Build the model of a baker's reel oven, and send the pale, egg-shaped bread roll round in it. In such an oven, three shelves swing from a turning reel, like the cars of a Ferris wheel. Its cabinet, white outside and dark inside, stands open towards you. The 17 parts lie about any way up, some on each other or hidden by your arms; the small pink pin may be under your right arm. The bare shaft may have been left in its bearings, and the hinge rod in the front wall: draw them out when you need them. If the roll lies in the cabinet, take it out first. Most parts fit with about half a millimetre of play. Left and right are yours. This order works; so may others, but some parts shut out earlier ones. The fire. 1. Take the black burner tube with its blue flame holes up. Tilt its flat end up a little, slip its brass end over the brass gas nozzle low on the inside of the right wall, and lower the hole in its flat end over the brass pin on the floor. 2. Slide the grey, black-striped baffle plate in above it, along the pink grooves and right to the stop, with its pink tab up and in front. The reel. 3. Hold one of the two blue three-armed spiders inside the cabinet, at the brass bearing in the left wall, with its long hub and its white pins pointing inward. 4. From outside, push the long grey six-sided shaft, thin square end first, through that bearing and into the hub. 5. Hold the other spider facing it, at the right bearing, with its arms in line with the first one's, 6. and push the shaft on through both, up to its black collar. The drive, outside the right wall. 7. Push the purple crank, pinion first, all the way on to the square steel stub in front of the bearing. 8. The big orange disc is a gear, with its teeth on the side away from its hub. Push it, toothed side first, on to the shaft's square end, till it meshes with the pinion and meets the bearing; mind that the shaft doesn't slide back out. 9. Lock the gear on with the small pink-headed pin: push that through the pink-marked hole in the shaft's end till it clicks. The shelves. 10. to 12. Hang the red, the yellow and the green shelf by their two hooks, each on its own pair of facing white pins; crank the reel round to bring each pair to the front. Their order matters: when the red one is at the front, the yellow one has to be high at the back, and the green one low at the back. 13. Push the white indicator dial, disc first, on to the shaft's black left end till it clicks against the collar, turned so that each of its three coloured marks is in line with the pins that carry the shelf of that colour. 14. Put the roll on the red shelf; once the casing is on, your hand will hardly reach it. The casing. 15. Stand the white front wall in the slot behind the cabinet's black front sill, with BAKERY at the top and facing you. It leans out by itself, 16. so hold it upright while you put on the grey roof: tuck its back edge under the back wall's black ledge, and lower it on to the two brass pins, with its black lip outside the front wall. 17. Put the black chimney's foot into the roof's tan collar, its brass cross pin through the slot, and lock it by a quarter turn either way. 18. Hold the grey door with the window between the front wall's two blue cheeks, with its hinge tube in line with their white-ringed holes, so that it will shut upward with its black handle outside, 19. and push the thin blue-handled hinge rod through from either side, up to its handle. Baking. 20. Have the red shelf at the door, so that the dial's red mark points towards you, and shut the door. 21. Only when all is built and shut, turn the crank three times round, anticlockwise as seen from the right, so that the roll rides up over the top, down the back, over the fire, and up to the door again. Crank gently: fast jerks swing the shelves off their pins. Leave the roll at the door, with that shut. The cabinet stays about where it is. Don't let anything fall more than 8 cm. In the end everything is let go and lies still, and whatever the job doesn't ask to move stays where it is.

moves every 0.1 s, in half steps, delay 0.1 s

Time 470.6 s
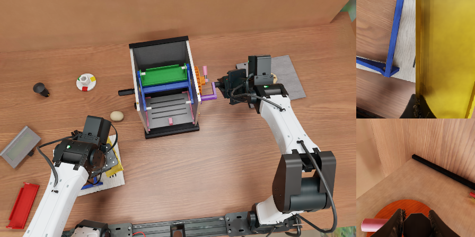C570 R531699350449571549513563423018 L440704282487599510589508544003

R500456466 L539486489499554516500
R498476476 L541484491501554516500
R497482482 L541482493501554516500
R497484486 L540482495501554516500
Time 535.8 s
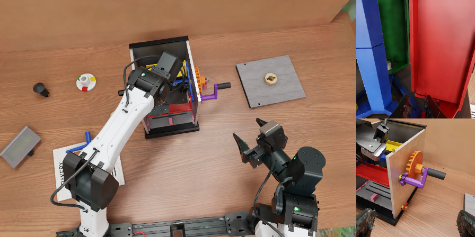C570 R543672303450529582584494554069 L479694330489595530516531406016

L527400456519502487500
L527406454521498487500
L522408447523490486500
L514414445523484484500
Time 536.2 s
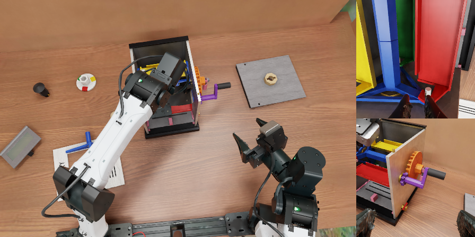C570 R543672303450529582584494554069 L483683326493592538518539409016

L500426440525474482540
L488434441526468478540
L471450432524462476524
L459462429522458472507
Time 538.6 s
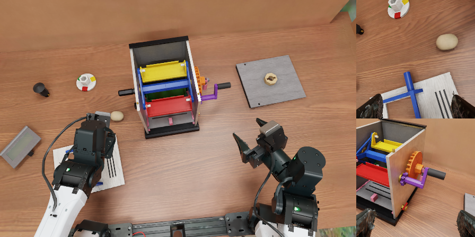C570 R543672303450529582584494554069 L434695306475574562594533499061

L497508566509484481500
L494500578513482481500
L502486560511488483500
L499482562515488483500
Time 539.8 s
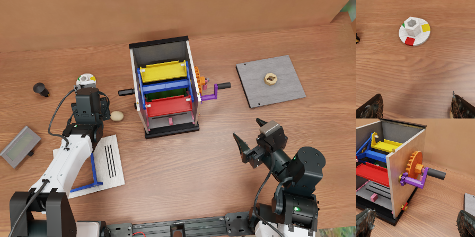C570 R543672303450529582584494554069 L423707336467569564594516530061

L483504567517490485500
L474512578517486483500
L486508555511492487500
L488508555513494487500
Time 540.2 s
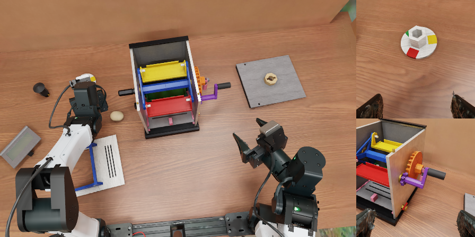C570 R543672303450529582584494554069 L417713344465567565591511539061

L488504561515494487500
L483510563515494487500
L490510549511496489500
L497504544509498491500
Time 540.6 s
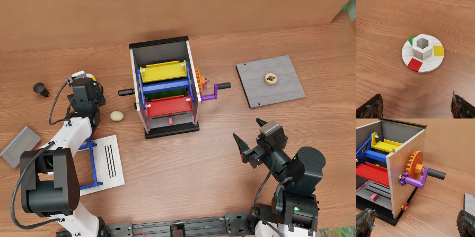C570 R543672303450529582584494554069 L413718351463565566589506545061

L499496544509500491500
L499492544511502493500
L499492540509502493500
L503492536507504492500
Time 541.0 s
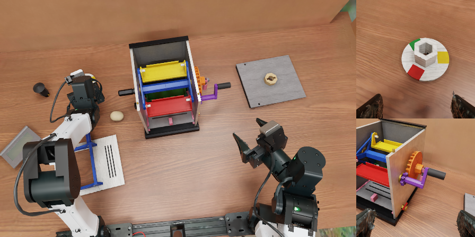C570 R543672303450529582584494554069 L410721354462565566588504548061

L506490534507504492500
L506490532508504495500
L506490534508504495500
L508492533506506494500
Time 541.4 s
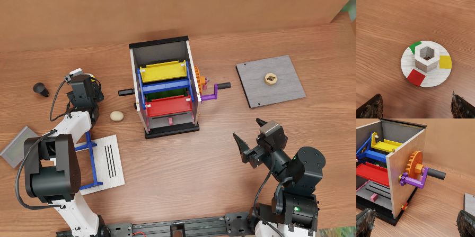C570 R543672303450529582584494554069 L409723356462565566587503548061

L508488529504506494500
L510482525506506494500
L512480525506506494500
L512480523506506496500
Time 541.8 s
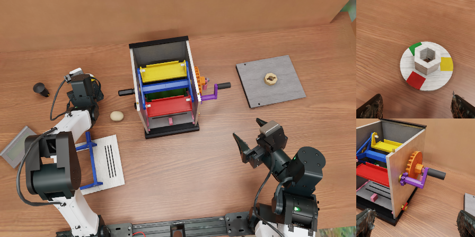C570 R543672303450529582584494554069 L408724357462565566587502549061

L512480523506506496500
L512480523504506496500
L513482521504506496500
L513482521504506496500
L513484519504506496500
L513484521504506496500
L513484519504506496500
L513484519504506496500
L513484519504506496500
L513484519504506496500
L513484519504506496500
L511486517504506496500
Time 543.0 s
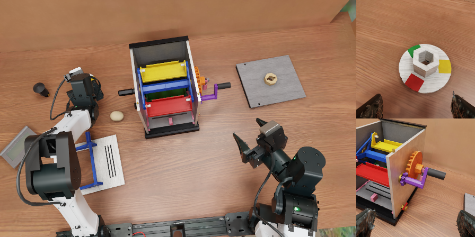C570 R543672303450529582584494554069 L408723358462564567588501548061

L509492511
L508498505
L506498504
L506498502
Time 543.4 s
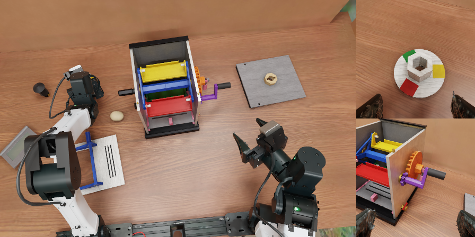C570 R543672303450529582584494554069 L409722360464563569588499547061

L504498502
hold
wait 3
L502504504
L499508508
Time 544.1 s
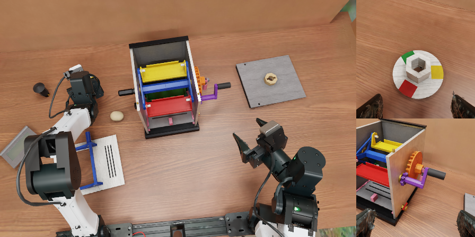C570 R543672303450529582584494554069 L409721360465563569589499546061

L493518516
L488526523
L482530529
L476530532
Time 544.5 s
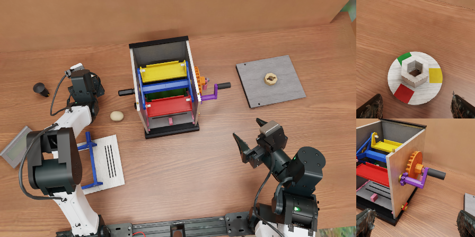C570 R543672303450529582584494554069 L409725363465564568589499546061

L480518523
L482514521
L484510521
L484510521
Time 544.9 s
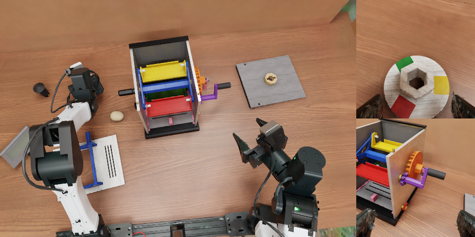C570 R543672303450529582584494554069 L407729367465565568588498547061

L485512517
L487510515
L487508515
L487508513
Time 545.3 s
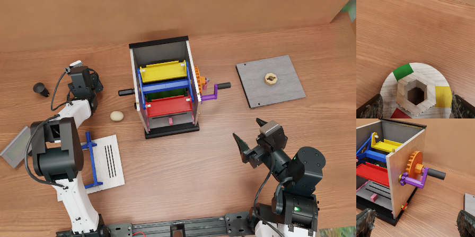C570 R543672303450529582584494554069 L405731370465564568588498547061

L487510513
L487508509
L490506505
L492504505
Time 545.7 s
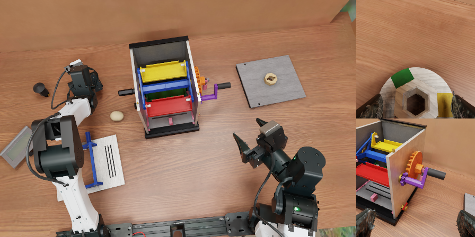C570 R543672303450529582584494554069 L404732371465564568588498547061

L492502505
L492500503
L492500503
L492500503
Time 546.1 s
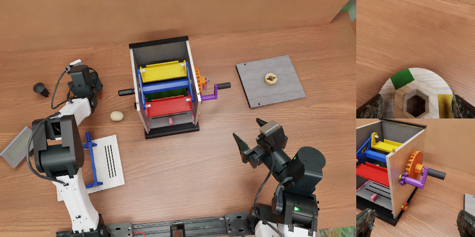C570 R543672303450529582584494554069 L404733372465564568588498547061

L492500503
L492500501
L492500501
L494500500
L496500502
L496500500
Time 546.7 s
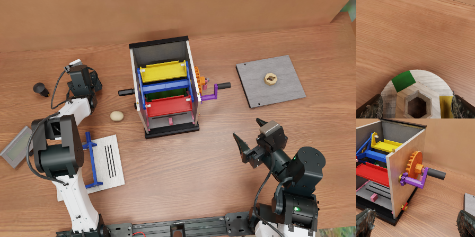C570 R543672303450529582584494554069 L404733372465564568588498547061

L496500500
L496500500
L496500500
L496500500
L496502500
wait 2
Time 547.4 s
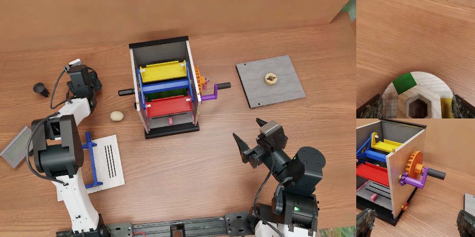C570 R543672303450529582584494554069 L403732372465564569588499547061

hold
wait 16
L500500500500498500460
L500500500500498500460
L500500500500498500461
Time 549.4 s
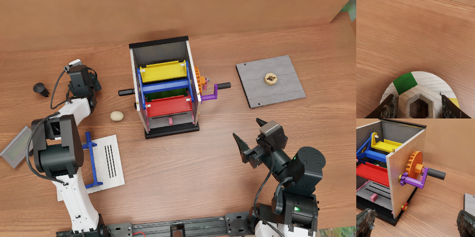C570 R543672303450529582584494554069 L403733372465564569589499546036

L502500500500498500469
L500500500500498500469
L500500500500498500469
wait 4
L502494500
L500488500
L502472498500498498490
L504458496500498496490
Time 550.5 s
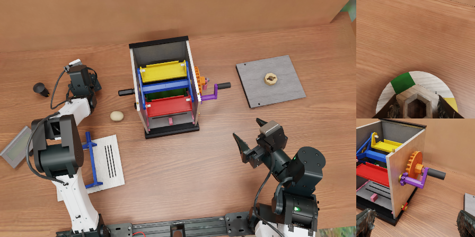C570 R543672303450529582584494554069 L403733372465564568589499546032

L511444489503496486490
L517430483504496478490
L526424478507494464490
L530418478513492455490
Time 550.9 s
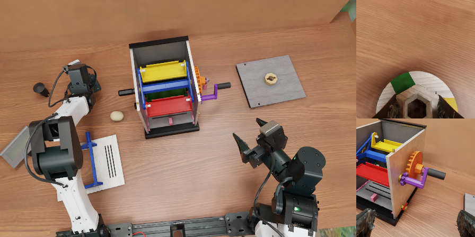C570 R543672303450529582584494554069 L404732369467570564587497548032

L534414476516490449490
L536422469514490445490
L541436461510490443490
L545444459506492440490
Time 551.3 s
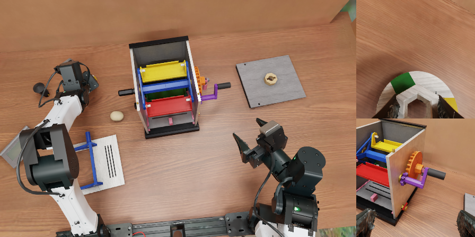C570 R543672303450529582584494554069 L408723366480574564581476553032

L547446457506492440490
L547442457506492440490
L547440455506490440490
L547440455506490440490
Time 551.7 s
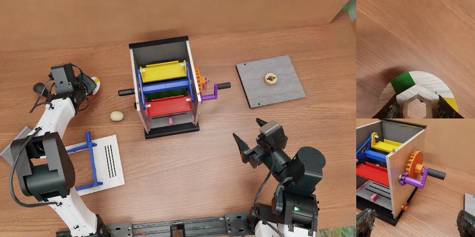C570 R543672303450529582584494554069 L413719360497577564569455557032

L549442455506492440490
L550444453504492438490
L552446452504492438490
L552444450503492438490
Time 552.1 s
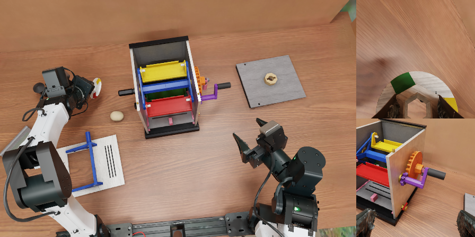C570 R543672303450529582584494554069 L417714355514574565550438560032

L554444450503494438490
L552442450504494438490
L552442450503494438490
L552442450503494438490
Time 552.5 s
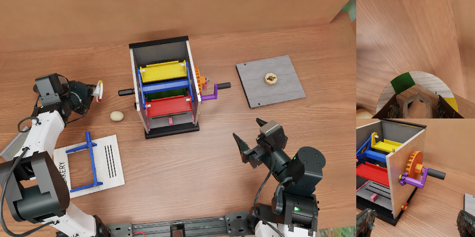C570 R543672303450529582584494554069 L422710349530568566527427563032

L552440452504494440490
L552442452504494442490
L541454461501498456490
L541460467501500462490
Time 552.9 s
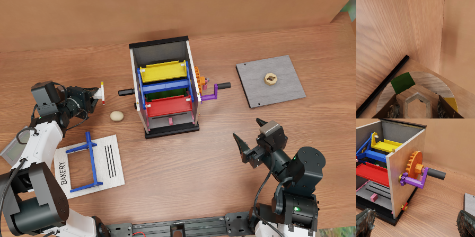C570 R543672303450529582584494554069 L427705344543558569504422562032

L538464471502500468490
L540466471502500472490
L532470474501502480490
L532472478501502484490
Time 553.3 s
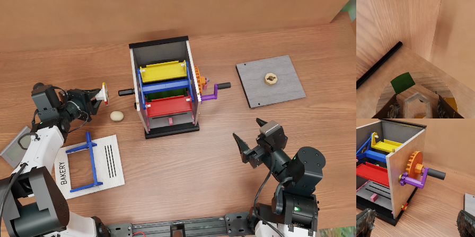C570 R543672303450529582584494554069 L430703342548552571493422562032

L534474480503504488490
L536476481503504490490
L537476483503504492490
L537476483503506492490
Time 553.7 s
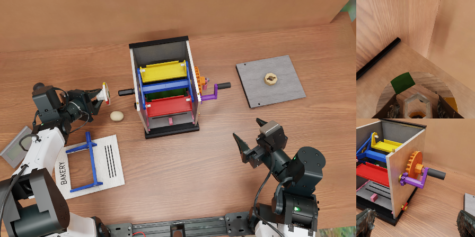C570 R543672303450529582584494554069 L432702342549550571489423563032

L535478485504504494490
L529480484504504496490
L525480482502504496490
L521480483
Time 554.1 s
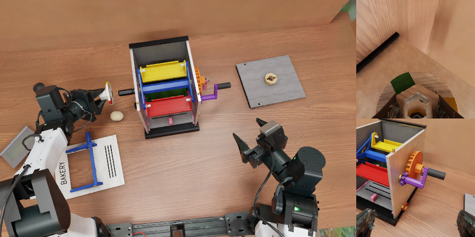C570 R543672303450529582584494554069 L434702342551549571488423562032

L519480483
L519480483
L519480483
L519480483
L519480483
L517484487
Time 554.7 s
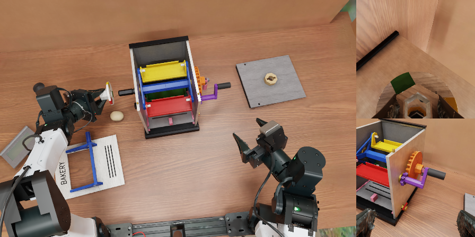C570 R543672303450529582584494554069 L435701341551549571488423562032

L511494491
L507504492
L505504492
L504504494
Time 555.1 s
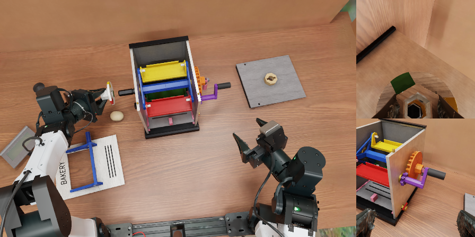C570 R543672303450529582584494554069 L436699340551548571488422561032

L504502494
L504502494
L504502494
L504502494
L504502494
L504500496
L504500498
L502498498
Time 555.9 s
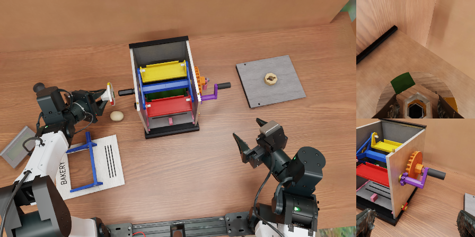C570 R543672303450529582584494554069 L436699340551548571488422562032

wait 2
L504498498
L508498499
L512500499500502498490
L514500499
L514500501
L514498503502502500490
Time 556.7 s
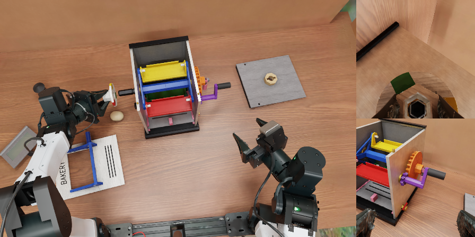C570 R543672303450529582584494554069 L438700339553548570488423563032

L510496505
L506496504
L502496504
L500496504
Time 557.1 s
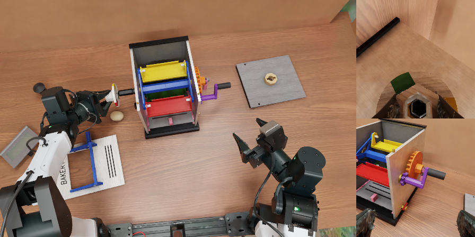C570 R543672303450529582584494554069 L440700339554548569488423563032

L498496504
L498496504
L498496504
L498498504
L498498504
L498498504
L498498504
L498500504
L498498504
L498500504
L498500504
L498500504
L498500504
L498500504
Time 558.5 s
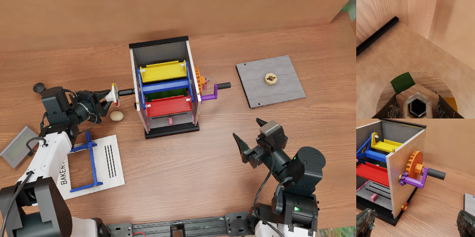C570 R543672303450529582584494554069 L440699339554548569488423562032

hold
hold
hold
hold
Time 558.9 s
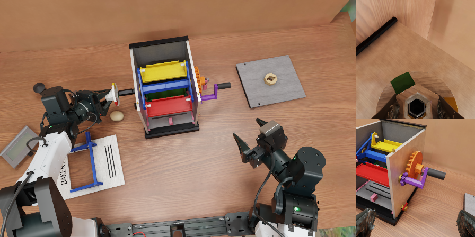C570 R543672303450529582584494554069 L440699340554547570488422562032

hold
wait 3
L502502500
L504502500
L506502502
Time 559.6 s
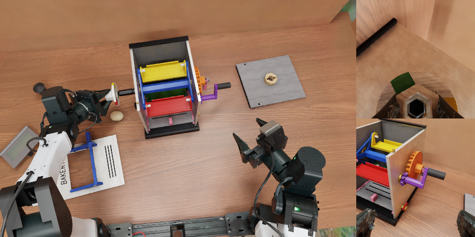C570 R543672303450529582584494554069 L440699340553547570488422562032

L506502502
L506504502
L504504502
L504504500
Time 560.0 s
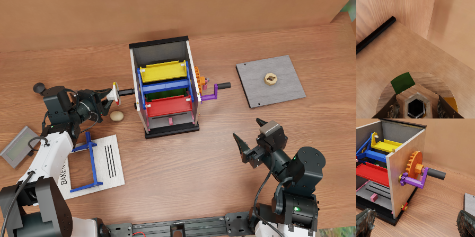C570 R543672303450529582584494554069 L441699340553547570489422561032

L506504500
L506504500
L506504500
L506502500
